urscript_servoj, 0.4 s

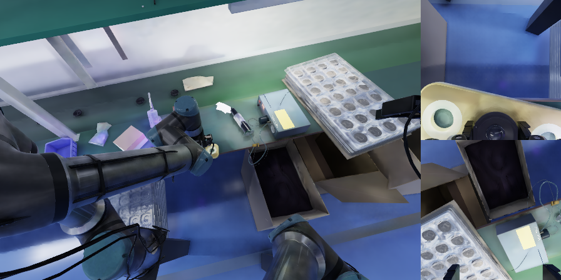R joints 44 -126 111 -95 -69 -41, 376 -370 404, 47 3 -88, 2 100 5, 88. L joints 55 -79 127 -138 -90 -55, 436 157 27, 0 0 -100, -34 94 0, 49. Camera 77 -6 749, 49 14 -86, 14 -99 -8
servoj([0.7642, -2.1911, 1.9448, -1.6504, -1.2074, -0.7139]) # right
rq_move(0) # right
servoj([0.9515, -1.3845, 2.2214, -2.4078, -1.5713, -0.9664]) # left
rq_move(112) # left

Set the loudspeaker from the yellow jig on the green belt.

servoj([0.9756, -1.4546, 2.1331, -2.2525, -1.5730, -0.9422]) # left
rq_move(229) # left
